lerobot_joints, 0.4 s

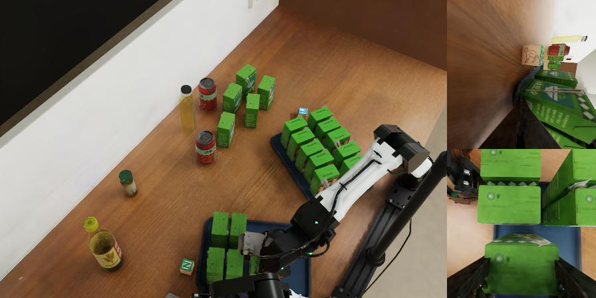R joints 71 127 102 -41 21 37, 223 224 85, 43 22 -87, 49 -87 2, 55. L joints 44 128 64 -50 60 28, 301 339 19, 46 -76 -46, 23 -40 89, 0. Camera 78 580 1101, 33 -47 -82, -82 -58 0
{"right_j1.pos": 70.8, "right_j2.pos": 127.2, "right_j3.pos": 101.7, "right_j4.pos": -41.2, "right_j5.pos": 20.9, "right_j6.pos": 37.1, "right_grip.pos": 55, "left_j1.pos": 43.8, "left_j2.pos": 127.7, "left_j3.pos": 63.6, "left_j4.pos": -49.6, "left_j5.pos": 59.6, "left_j6.pos": 27.9, "left_grip.pos": 0}

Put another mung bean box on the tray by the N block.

{"right_j1.pos": 70.5, "right_j2.pos": 129.0, "right_j3.pos": 102.9, "right_j4.pos": -37.9, "right_j5.pos": 22.1, "right_j6.pos": 37.1, "right_grip.pos": 34, "left_j1.pos": 43.8, "left_j2.pos": 128.2, "left_j3.pos": 62.7, "left_j4.pos": -48.0, "left_j5.pos": 54.2, "left_j6.pos": 27.5, "left_grip.pos": 0}
